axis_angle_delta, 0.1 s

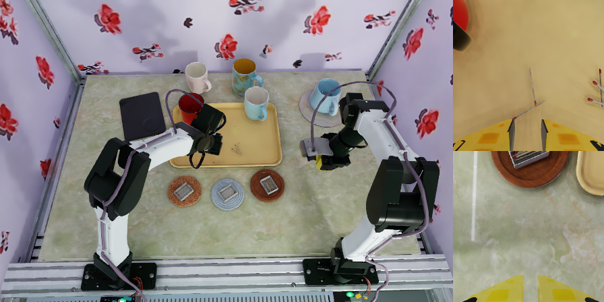R 283 -270 119, -4 32 -95, 99 11 -1, 9. L 404 52 55, 49 -18 -85, -31 -95 2, 20. Camera -158 16 955, 51 -1 -86, -2 -100 0

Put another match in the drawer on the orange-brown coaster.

right position: 0.0 0.0 0.0; rotation: -0.02 0.96 0.28 0.1; gripper: 0.9
left position: 1.2 -0.6 -0.2; rotation: 0.16 0.00 0.99 6.3; gripper: 2.1
